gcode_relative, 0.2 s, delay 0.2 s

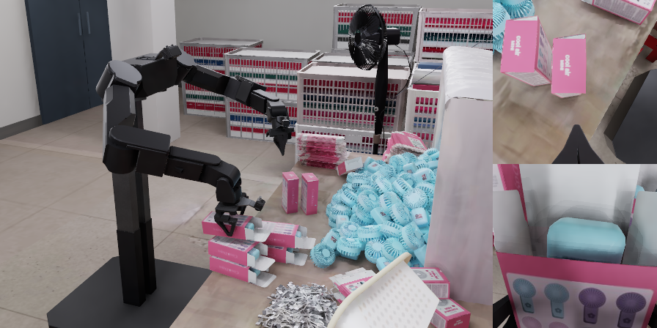R 459 -333 143, 3 19 -98, 0 -98 -19, 78. L 460 199 209, 29 -48 -82, -85 -53 1, 0. Camera 978 -1671 866, -32 88 -34, 94 34 0

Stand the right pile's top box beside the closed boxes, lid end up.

T1 G91 G1 X-4.5 Y28.3 Z1.0 A1.7 B-6.0 C1.5 S75.7
